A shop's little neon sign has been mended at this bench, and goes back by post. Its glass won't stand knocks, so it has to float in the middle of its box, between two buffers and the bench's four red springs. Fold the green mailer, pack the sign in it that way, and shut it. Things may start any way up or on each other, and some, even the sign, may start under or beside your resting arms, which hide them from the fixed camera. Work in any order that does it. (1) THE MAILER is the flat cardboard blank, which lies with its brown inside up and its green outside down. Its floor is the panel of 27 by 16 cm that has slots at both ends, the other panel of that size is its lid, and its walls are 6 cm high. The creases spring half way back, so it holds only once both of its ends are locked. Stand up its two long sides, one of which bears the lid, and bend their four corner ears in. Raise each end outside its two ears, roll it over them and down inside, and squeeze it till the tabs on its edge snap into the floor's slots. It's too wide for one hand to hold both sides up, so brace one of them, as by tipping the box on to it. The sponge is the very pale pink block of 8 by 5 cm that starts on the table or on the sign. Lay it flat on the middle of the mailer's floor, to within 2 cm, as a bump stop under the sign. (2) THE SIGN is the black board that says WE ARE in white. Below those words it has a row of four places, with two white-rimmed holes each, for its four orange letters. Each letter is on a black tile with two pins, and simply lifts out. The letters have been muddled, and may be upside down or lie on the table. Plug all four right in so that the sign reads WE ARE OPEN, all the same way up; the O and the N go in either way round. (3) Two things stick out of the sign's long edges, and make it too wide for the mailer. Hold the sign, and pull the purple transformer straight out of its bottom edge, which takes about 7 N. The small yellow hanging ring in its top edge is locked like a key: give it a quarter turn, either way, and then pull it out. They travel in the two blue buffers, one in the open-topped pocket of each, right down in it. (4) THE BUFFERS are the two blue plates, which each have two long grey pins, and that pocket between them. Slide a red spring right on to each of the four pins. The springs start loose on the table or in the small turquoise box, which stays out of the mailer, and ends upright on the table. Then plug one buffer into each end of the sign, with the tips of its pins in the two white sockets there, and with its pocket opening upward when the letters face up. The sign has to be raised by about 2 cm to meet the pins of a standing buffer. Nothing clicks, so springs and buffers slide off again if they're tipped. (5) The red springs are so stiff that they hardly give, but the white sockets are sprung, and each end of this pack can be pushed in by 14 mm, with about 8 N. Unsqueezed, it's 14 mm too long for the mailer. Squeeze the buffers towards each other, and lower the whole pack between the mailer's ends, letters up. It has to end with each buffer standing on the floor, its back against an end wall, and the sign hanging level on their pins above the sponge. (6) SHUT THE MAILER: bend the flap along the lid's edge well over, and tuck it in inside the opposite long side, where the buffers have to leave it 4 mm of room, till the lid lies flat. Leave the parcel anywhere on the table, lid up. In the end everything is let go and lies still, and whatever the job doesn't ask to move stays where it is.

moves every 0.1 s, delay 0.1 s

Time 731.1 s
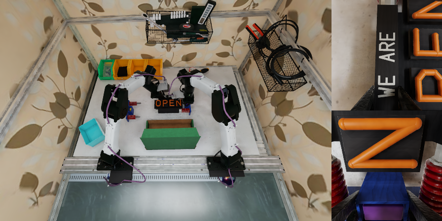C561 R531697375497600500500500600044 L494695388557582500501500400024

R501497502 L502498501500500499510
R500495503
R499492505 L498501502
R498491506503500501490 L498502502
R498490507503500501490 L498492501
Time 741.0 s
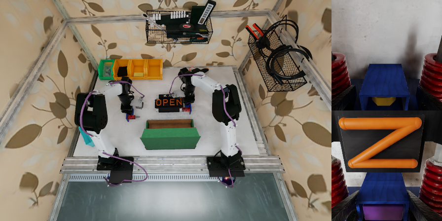C561 R532696376496600500500500600044 L438700366500600500502500400057

L500500500500500500460
L500500499499499500460
L500500499499499500460
L500500499499500500460
hold
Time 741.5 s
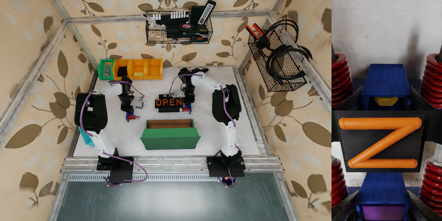C561 R532696376496600500500500600044 L438700366500600500502500400044

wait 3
L503482500
L506464501
L519461508
L532462516501501499490
L535472516
L541482513
L541485511498498498490
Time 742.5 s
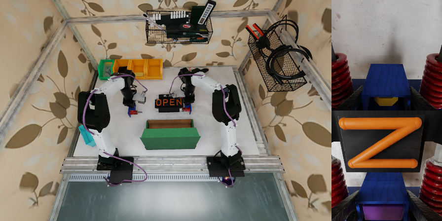C561 R532696376496600500500500600044 L444692371500600500499500400044

L539483513499497498490
L532492512501497497490
L525501506501497497490
L518508501500497497490
L516509503501498497490
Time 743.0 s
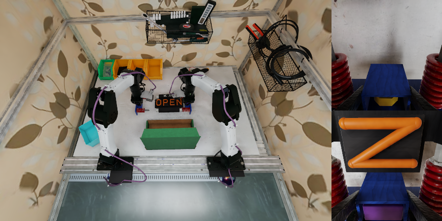C561 R532696376496600500500500600044 L454693374499600497498497400044

L514505503502498497490
L516500503503498497490
L518495502503498497490
L520493502502498497490
L521493501502499497490
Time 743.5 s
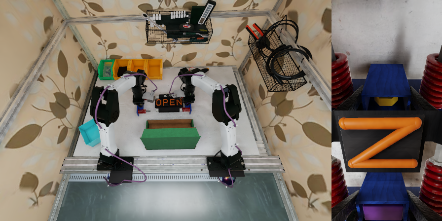C561 R532696376496600500500500600044 L456696374499600496500496400044

L521492502502498497490
L521490505504498497490
L520487507504498496490
L517487508505499496490
L515486508505499496490
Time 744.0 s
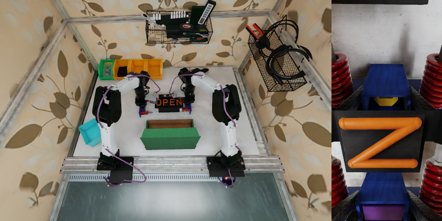C561 R532696376496600500500500600044 L459698373498600495500495400044

L513486507504498496490
L513486507504498496490
L513486507504499496490
L513487506504499496490
L512487506504499496490
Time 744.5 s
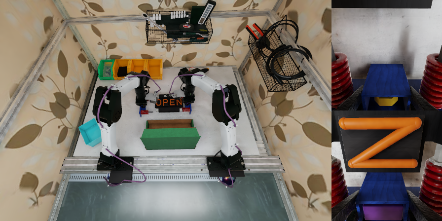C561 R532696376496600500500500600044 L460698374498600495500495400044

L512487506504499496490
L512487506504499496490
L513487506504499496490
L513487506504499496490
L512487506504499497490
L510488505504499497490
L510488505503499497490
L509489505503499497490
L509489505503499497490
L509489504503499497490
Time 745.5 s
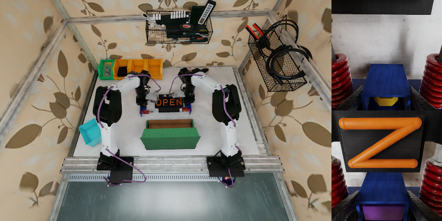C561 R532696376496600500500500600044 L460697374499600496500496400044

L509489504503499497490
L509489504503499497490
L509489504503499497490
L509489504503500497490
L508490504503500497490
L506491503502500498490
L504493502
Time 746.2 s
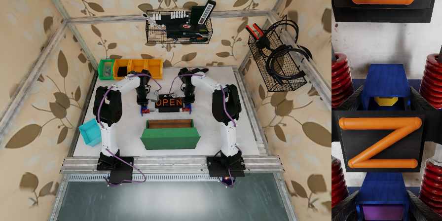C561 R532696376496600500500500600044 L462697375500600497501497400044

L503493502
L503493501
L502494501
L502494501
L502494501
L502494501
L502494501
L502494501
L502495500
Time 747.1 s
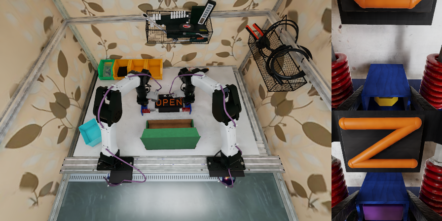C561 R532696376496600500500500600044 L462696375501600498501498400044

L501496499
L501496498
L501497498
L500497498
L500497498
L500497498
L500497498
L504497498
L508497499
L512497499
L514498500
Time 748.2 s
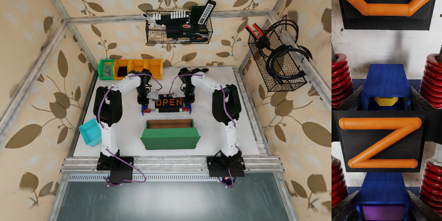C561 R532696376496600500500500600044 L464695375501600498501498400044

L515500500
L515503500
L518504501
L519506501
R495500500501499501490 L518506501500500499490
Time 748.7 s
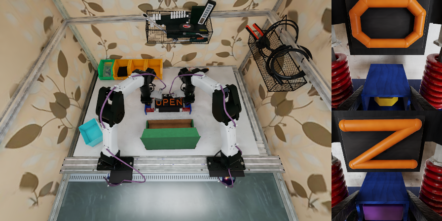C561 R532696376496600500500500600044 L470694375501600500500500400044

R490499500501498503490 L516505501500500497490
R486498501501498505490 L515503503501501495490
R484498502502498506490 L518502503501501494490
R488498502502499505490 L513503502500501495490
R491499503501499504490 L510503502500500496490
R494499503501500503490 L506503502500500497490
R495499503 L506503502
R498499502501500501490 L503504502499500498490
R501500502 L500504501499500500490
R503500502500501499490 L498505501
R503500502 L498505502
L499504502
L500505502
L501505502
R500500502 L501505502
R500500502 L501504502
R500500502 L500505502
R500500502 L500505502
R500500502 L501504502
R500500502 L501505502
R501500502 L501505502
R501500502 L500505502
R501500502 L500505502
R498486501 L503490501500500501490
R496472500501499498490 L505476499
R495459499 L506463499
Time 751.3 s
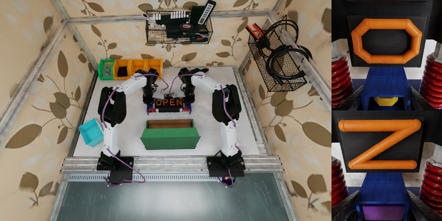C561 R532695376496600500500500600044 L472693375501600500501500400044

R496453498501500497490 L506458497500500502490
R496459486499500497490 L506463487
R495465477498500497490 L507469478
R494478463497500498490 L508480464
R492480454499500501490 L509482455500501498490
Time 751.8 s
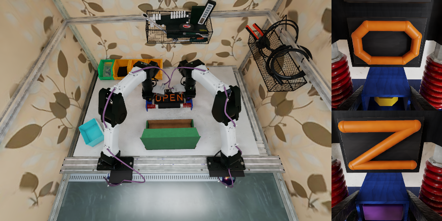C561 R532682375500600500499500600044 L472681374497600499501499400044

R492481462 L508483462502501497490
R491484461503500504490 L510485462503501495490
R490489464504501505490 L512490465503500494490
R490498469502501504490 L511499470502500495490
R488499465501501504490 L512499465501500494490
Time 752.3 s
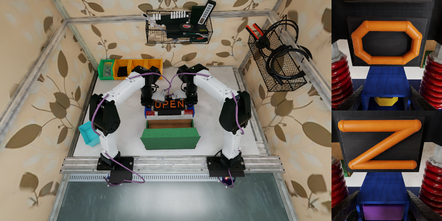C561 R532677359502600498499502600044 L473676358496600498501498400044

R487497465502500506490 L513497465502500493490
R488497470503501506490 L514499470503500493490
R487496465503501506490 L516497466503500493490
R486495464503501507490 L516497464503500492490
R486499470502501507490 L515500471502500492490
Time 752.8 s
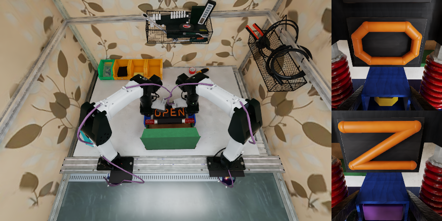C561 R532675345502600498499502600044 L473674344496600498501498400044

R485499467502500507490 L517500468502500492490
R484499466502501508490 L518499467502500491490
R484501470501501507490 L518501471501500491490
R483501470501501508490 L518501470501500491490
R483501475501501508490 L519502475501499490490
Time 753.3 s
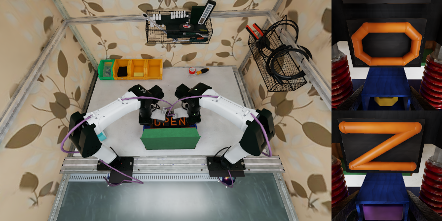C561 R532674331502600499498501600044 L473673330496600499500499400044

R483504475501501508490 L519504475501499491490
R483504482501501508490 L519504483501499491490
R482509492501502508490 L519509492501499490490
R482514499501502508490 L518514499501499490490
R482518501500501508490 L518517502501500491490
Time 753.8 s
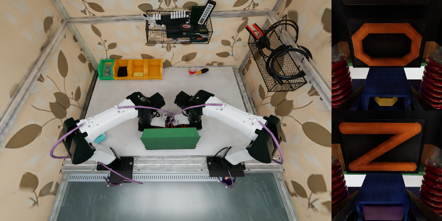C561 R532674323501600500498500600044 L473673322497600500501500400044

R481517502501500508490 L520516503501500491490
R481514503501500508490 L520514504501501491490
R481513503501500508490 L520514505501501491490
R481514503501500508490 L520515505502501490490
R481514503501500508490 L520515505501501491490
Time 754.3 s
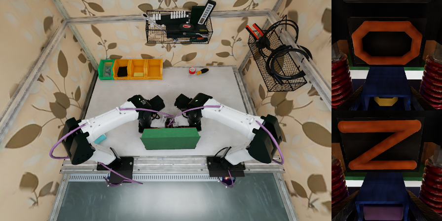C561 R532679322501600499499501600044 L473678321496600499502499400044

R481512503501500508490 L520513505501501491490
R482509503501500508490 L520509505501501491490
R482506503501500508490 L520507505501501491490
R482505503501500507490 L520507504501501491490
R482505503501500507490 L520507504501501491490
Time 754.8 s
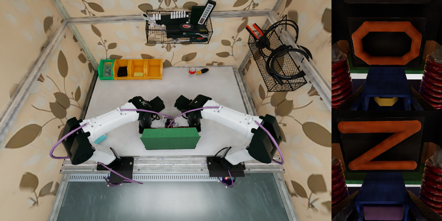C561 R532681322501600500499500600044 L473679321497600499502499400044

R482505503501500507490 L520507504501501491490
R482505503501500507490 L520507504501501491490
R482505503501500507490 L520506504501501491490
R482505503501500507490 L520506504501501491490
R483504503501500507490 L519505504501501491490
R484503503501500507490 L519504505501501491490
R486502504501500506490 L520504505501501491490
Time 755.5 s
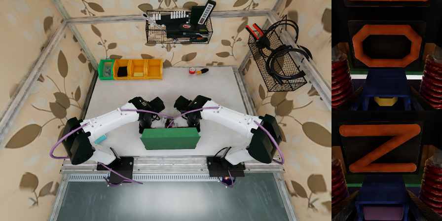C561 R531682322499600500499500600044 L473680321497600499502499400044

R488501504501500505490 L520503505501501491490
R488501504501500505490 L520503505502501491490
R489501504501500505490 L520503505502501491490
R489501504501500505490 L520503505501501491490
R489501505501500505490 L520503505501501491490
R489501505501500505490 L520503506502501491490
R489501505501500505490 L520503506502501491490
R489501505501500505490 L520503506502501491490
R489501505501500505490 L520503505501501491490
R489501504501500505490 L520503506502501491490
R491501504501500504490 L520503505501501491490
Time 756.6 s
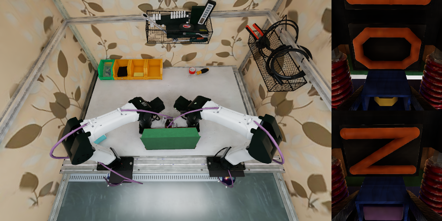C561 R530682322498600500499500600044 L473680321497600499502499400044

R492500504501500503490 L519503505501501491490
R492500504501500503490 L519503505501501491490
R492500504501500503490 L519503505501501491490
R493500503501500503490 L519503505501501491490
R493499503501500503490 L519502505501501491490
R493499503501500503490 L518502505501501492490
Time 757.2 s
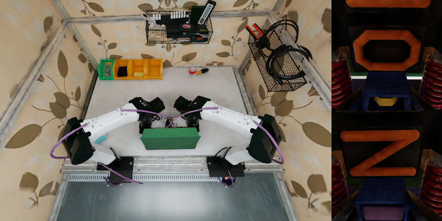C561 R530682322497600500499500600044 L473681321498600499502499400044

R492499504501500503490 L517501505502501493490
R492499504501500503490 L516501505502501493490
R492499504501500503490 L515501505502501493490
R492499504501500503490 L515501505502501494490
R492498504501500503490 L515500505502501494490
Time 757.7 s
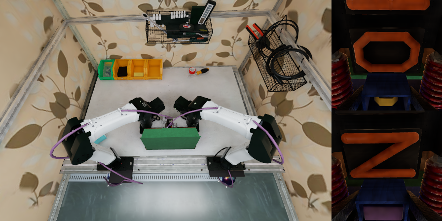C561 R530683322498600500499500600044 L474681321499600499502499400044

R492498504501500503490 L515499505502501494490
R493498504501500503490 L514499505502501494490
R493498503501500503490 L515500505502501494490
R493498503501500503490 L515499505502501494490
R493498503501500503490 L515499505502501494490
R493498503501500503490 L515499505502501494490
R493499503501500503490 L514501505502501494490
R493500503501500503490 L515502505502501494490
R494502503501500503490 L514503505502501494490
R494503503 L514504505502502494490
R495502502 L514504505501502494490
R495502502 L514503505501502494490
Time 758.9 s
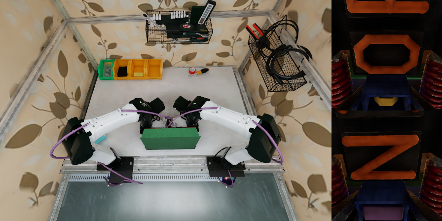C561 R529683322497600500499500600044 L474682321499600499502499400044

R495501502 L514501505501502494490
R495501502 L513501505501502495490
R495501502 L513501505501502495490
R496501502 L513501505501502495490
R496501502 L513501505501502495490
R496500502 L513501505501502494490
R496500502 L513501504501501495490
R496499502 L512500504502501495490
